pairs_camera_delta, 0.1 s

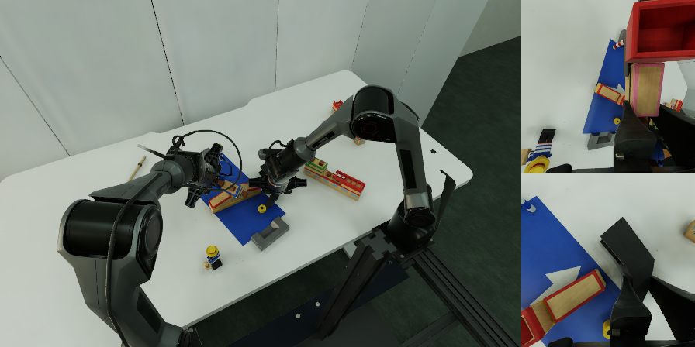R 49 46 967, 1 28 96, 100 1 -1, 34. L -133 12 826, 6 12 99, 42 -90 8, 31. Camera 804, 0 -63 -78

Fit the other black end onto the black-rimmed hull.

R: position x=+26 y=-40 z=-22 rotation rx=-1.0 ry=+1.3 rz=+4.4 grip=-34 | L: position x=+3 y=-12 z=+3 rotation rx=+2.1 ry=-0.1 rz=+0.7 grip=-31
